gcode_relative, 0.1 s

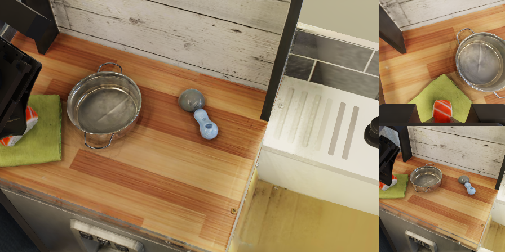R 259 146 29, 46 -17 -87, -32 -95 1, 19. Camera 15 -171 596, 48 16 -86, 32 -95 0

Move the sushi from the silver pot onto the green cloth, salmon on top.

G91 G1 X1.2 Y0.9 Z0.1 A0.2 B-0.2 C0.1 S12.5
